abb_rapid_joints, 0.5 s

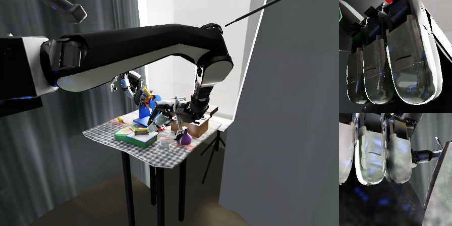R joints -41 -64 71 -44 42 7, 347 -64 66, -70 71 -13, -71 -70 -1, 29, tips 52 101 66, 58 49 73, 21 78 1, 33 77 -15, 45 76 -30. L joints 11 -57 77 -32 21 63, 479 155 129, -26 -79 -56, 96 -17 -21, 13, tips 28 -99 67, 31 -62 74, 12 -85 1, 27 -83 -11, 43 -81 -24. Camera -200 -564 416, 75 55 -37, 59 -81 0
T_ROB_R: MoveAbsJ [-41.4,-64.2,71.3,-43.8,42.4,7.2], vmax, fine, tool0;
T_ROB_R: g_MoveTo 29.4;
T_ROB_R: Set_thumb [52.3,101.0,65.8];
T_ROB_R: Set_index [58.1,49.1,72.7];
T_ROB_R: Set_middle [21.4,78.4,1.3];
T_ROB_R: Set_ring [33.1,76.6,-14.6];
T_ROB_R: Set_little [45.5,76.0,-30.3];
T_ROB_L: MoveAbsJ [10.7,-57.3,77.5,-31.7,21.4,63.0], vmax, fine, tool0;
T_ROB_L: g_MoveTo 12.6;
T_ROB_L: Set_thumb [28.4,-98.9,67.3];
T_ROB_L: Set_index [30.7,-62.0,73.7];
T_ROB_L: Set_middle [11.7,-84.8,1.2];
T_ROB_L: Set_ring [27.5,-83.1,-11.3];
T_ROB_L: Set_little [43.3,-81.3,-23.8];

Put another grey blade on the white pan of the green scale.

T_ROB_R: MoveAbsJ [-27.9,-55.9,59.2,-61.2,23.0,4.6], vmax, fine, tool0;
T_ROB_R: g_MoveTo 35.3;
T_ROB_R: Set_index [58.1,49.7,72.4];
T_ROB_L: MoveAbsJ [10.6,-56.8,75.7,-26.9,20.1,58.4], vmax, fine, tool0;
T_ROB_L: g_MoveTo 0.0;
T_ROB_L: Set_thumb [28.2,-99.7,67.6];
T_ROB_L: Set_index [30.7,-62.4,73.5];
